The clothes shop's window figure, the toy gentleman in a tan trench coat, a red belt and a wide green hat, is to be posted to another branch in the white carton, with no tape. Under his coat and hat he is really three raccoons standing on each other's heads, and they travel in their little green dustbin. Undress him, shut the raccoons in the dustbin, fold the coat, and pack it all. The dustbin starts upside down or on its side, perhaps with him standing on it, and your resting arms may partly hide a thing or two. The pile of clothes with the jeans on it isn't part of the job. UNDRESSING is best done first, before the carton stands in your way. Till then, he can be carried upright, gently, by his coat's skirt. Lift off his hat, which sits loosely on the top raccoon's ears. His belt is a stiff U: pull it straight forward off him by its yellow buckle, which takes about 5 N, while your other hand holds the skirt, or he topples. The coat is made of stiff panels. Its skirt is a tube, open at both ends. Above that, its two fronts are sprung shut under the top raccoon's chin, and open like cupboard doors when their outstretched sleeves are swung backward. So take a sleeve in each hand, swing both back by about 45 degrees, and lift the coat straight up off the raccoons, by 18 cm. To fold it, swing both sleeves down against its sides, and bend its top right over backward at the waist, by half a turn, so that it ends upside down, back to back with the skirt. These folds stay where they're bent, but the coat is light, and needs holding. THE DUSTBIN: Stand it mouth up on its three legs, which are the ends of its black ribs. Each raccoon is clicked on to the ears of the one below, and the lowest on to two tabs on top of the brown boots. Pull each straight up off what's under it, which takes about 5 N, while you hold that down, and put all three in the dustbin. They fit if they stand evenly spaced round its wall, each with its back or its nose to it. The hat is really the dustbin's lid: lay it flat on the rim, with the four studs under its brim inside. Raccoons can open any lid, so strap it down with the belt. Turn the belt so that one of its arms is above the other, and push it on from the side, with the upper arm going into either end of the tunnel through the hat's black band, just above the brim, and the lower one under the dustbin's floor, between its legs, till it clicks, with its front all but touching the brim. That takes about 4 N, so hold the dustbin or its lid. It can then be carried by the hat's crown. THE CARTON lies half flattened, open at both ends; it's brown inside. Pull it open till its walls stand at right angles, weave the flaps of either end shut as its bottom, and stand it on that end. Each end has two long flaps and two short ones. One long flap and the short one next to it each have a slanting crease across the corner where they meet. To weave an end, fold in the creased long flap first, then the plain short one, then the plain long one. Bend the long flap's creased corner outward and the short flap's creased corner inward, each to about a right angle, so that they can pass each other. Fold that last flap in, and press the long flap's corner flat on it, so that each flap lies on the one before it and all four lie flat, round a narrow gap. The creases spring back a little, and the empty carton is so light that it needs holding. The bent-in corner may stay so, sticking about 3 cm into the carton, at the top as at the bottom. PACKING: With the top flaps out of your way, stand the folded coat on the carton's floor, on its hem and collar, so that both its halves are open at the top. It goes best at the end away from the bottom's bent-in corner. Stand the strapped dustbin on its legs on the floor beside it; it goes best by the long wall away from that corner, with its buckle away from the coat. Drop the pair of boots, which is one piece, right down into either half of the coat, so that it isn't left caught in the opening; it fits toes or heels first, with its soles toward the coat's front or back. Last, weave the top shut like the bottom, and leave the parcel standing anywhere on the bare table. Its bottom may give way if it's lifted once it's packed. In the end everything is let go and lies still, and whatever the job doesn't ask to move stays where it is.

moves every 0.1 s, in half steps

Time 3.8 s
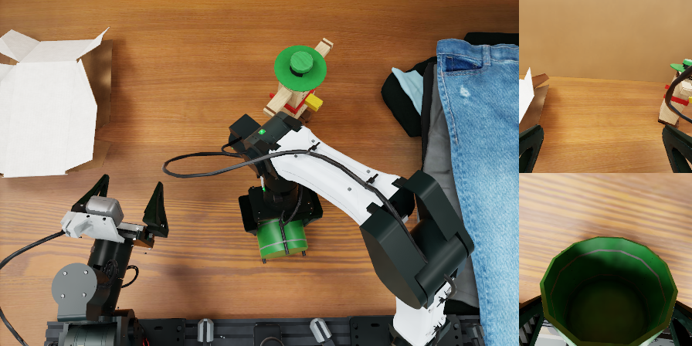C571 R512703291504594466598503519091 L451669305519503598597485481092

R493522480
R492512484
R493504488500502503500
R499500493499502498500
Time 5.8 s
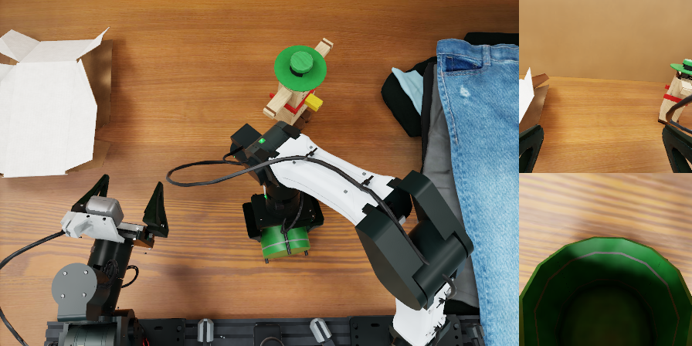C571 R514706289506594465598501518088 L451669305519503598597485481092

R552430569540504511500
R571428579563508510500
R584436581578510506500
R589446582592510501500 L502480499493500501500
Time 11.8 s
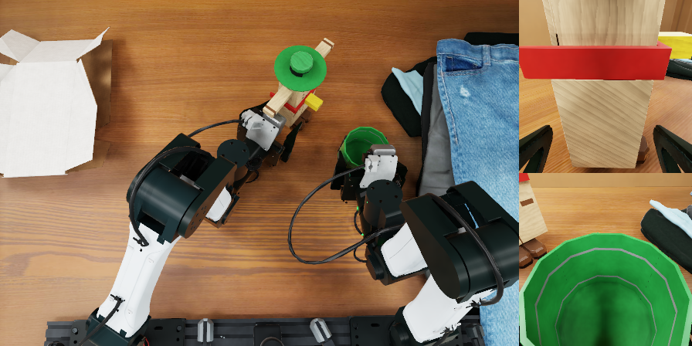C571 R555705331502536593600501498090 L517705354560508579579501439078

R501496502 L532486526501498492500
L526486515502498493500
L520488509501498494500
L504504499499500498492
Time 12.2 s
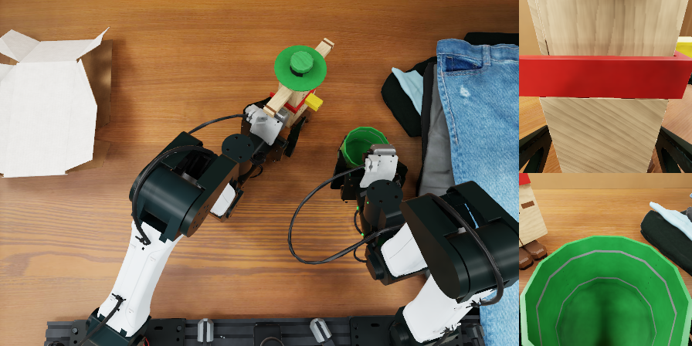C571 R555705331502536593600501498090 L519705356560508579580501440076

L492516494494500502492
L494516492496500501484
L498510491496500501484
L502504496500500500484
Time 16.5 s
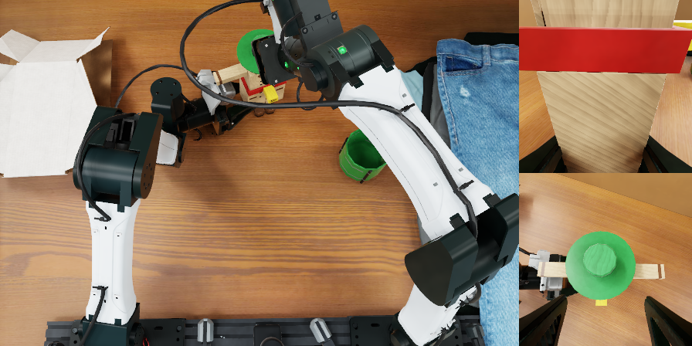C571 R510655357479577560593498536062 L500707364592510538539501408046

R494496499 L503500497
R496496501 L503500497
R494494499 L503500497
R496494501 L503500497
R496494501 L503500497
R496494501 L503500497
R496494501
R496494501
R496494501
R491488511504502505500
R485480523508500506500
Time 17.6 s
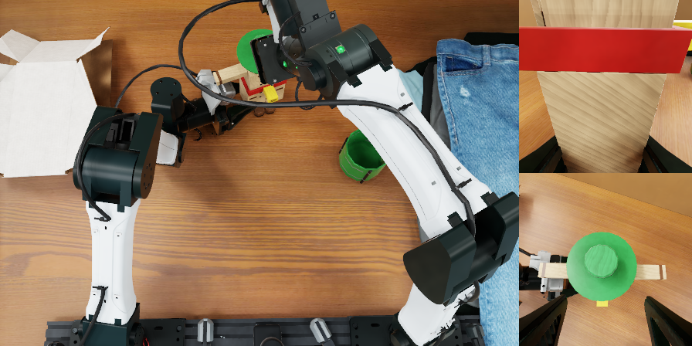C571 R509654358479577561594498535062 L500707364592510538539501408046

R478490536509500508500
R473502546511500507500
R477524548505502503500
R483536545
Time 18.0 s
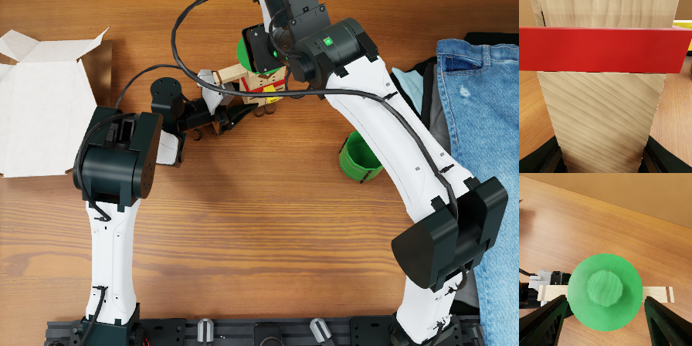C571 R506656364477574564594499535062 L500707364592510538539501408046

R492534543
R501526541
R507510533
R509502526
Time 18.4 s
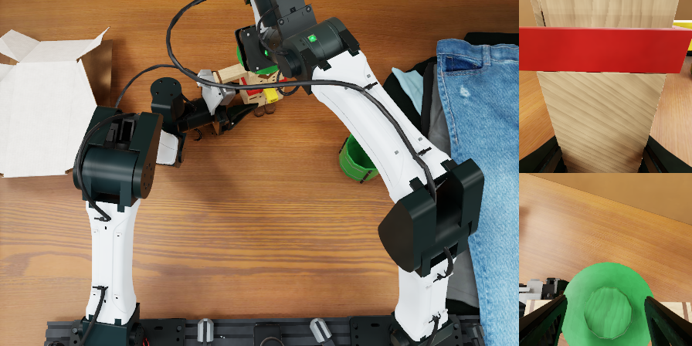C571 R503663368477575562593499536062 L500707364592510538539501408046

R512494521
R514492517
R508512501499502498495
R501534486493500495495
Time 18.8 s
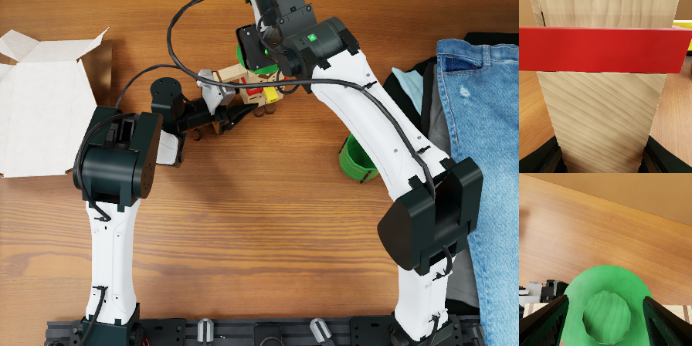C571 R503663369477574563594500535059 L500707364592510538539501408046

R503534487493500495492
R508532491493502495492
R505520493495502497492
R503520495496502498492
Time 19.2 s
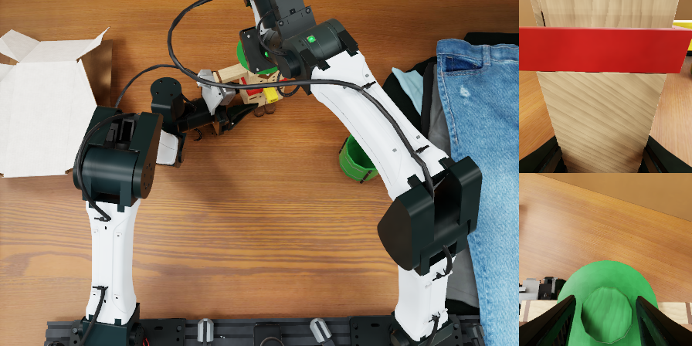C571 R503665369477575562594500535047 L500707364592510538539501408046

R503518495496500498492
R505518496496500498492
R505518496496500498492
R505518496496500498492
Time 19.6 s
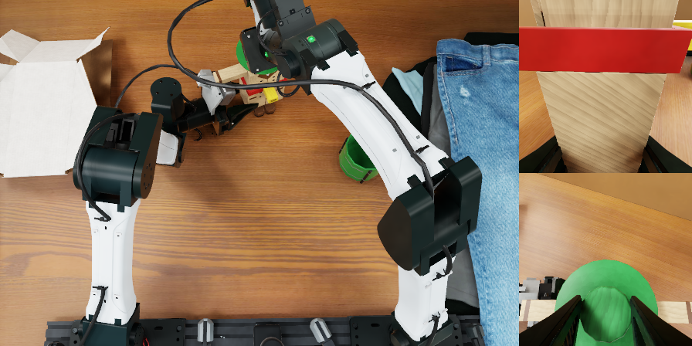C571 R503665368477576561594500535039 L500707364592510538539500408046

R505518496497500497495
R505518496497502497495
R505518496497502497506
R505518496
R503518495
R500490500500500500500
R497462505505500503500
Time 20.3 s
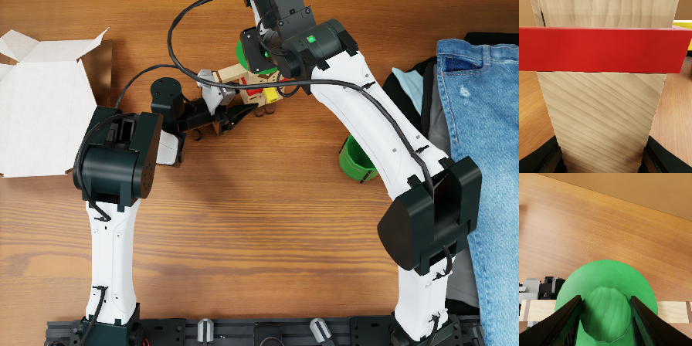C571 R503665368477575561594500535038 L500707364592510538539500408046

R512440511507502505500
R528420518509504505500
R557426502509504505500
R582446486508506506500
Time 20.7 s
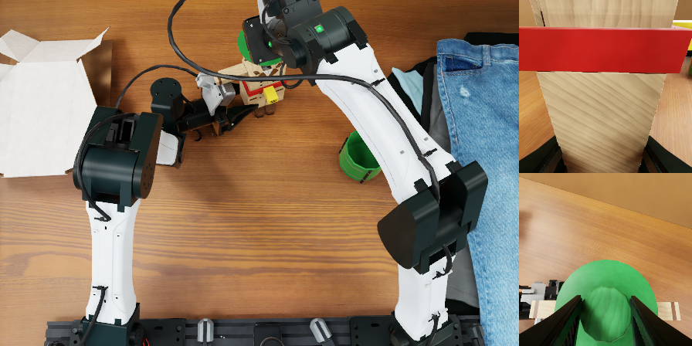C571 R504658369477575562594500535038 L500707364592510538538500407046

R626472467504510502500
R653474458507514502500
R656484459508514501500
R651500460507514499500
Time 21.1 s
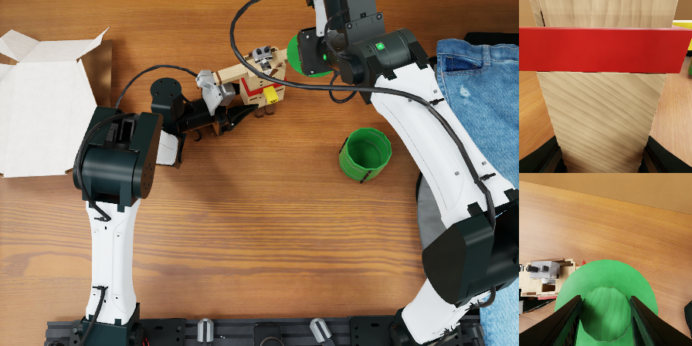C571 R526660364482575564597501525038 L500707364592510538538500407046

R617542475506508498500
R588576489503504497500
R558628504497498497500
R545662510493496495500
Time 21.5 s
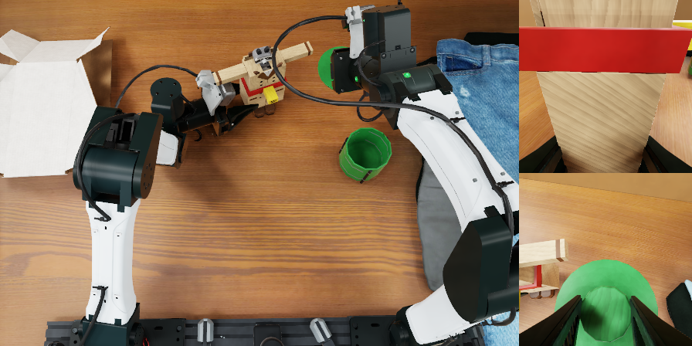C571 R541671363486573567598501519038 L500707364592510538538500407046

R537670513492496496500
R535674507488496495500
R528634500492496496500
R524596498496496498500
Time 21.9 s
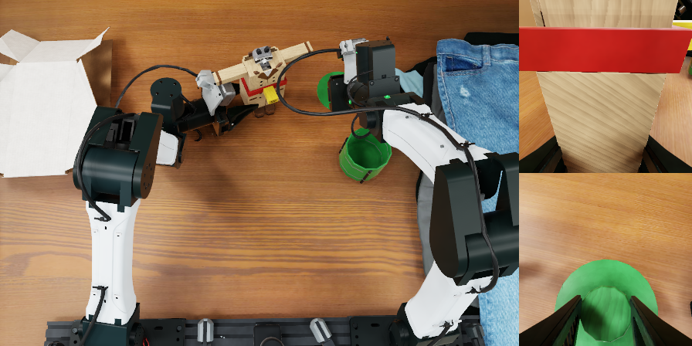C571 R545698367487575565598501520038 L500707364592510538538500407046

R517562496
R516548494
R515538493
R514532491
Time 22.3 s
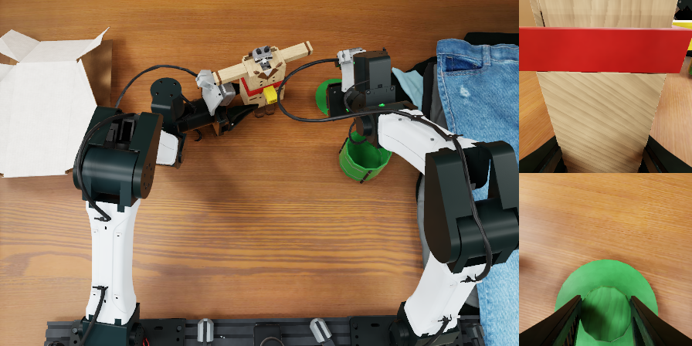C571 R545706367486575565598501520038 L500707364592510538538500407046

R515522493
R515514493
R509514489496500495523
R504516486495502494523
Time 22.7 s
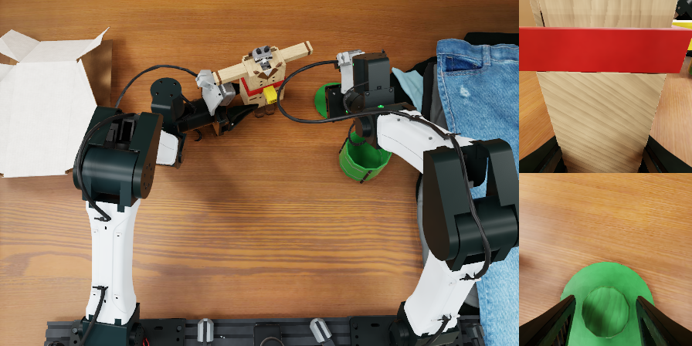C571 R545707367486575565598501520054 L500707364592510538538500408046

R505496491501502494513
R507478496505502496500
R507442505509502498500
R506408510512502498500
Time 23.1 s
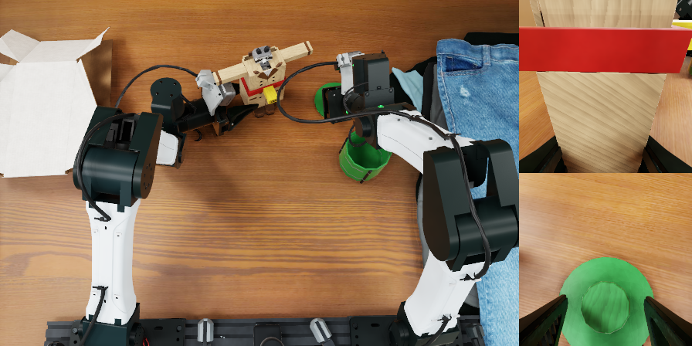C571 R546708366486576563598501520061 L500707364592510538538500408046

R498364507518500500495
R488326507527500501495
R463328481535496502492
R438350458541492502492
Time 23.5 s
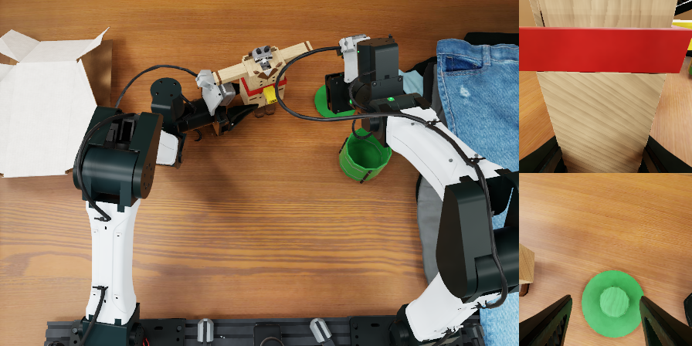C571 R541687364484570570597500523052 L500707364592510538538500408046

R411390434548488507492
R395430421550488510494
R395500421544490512500
R403554425537492513500
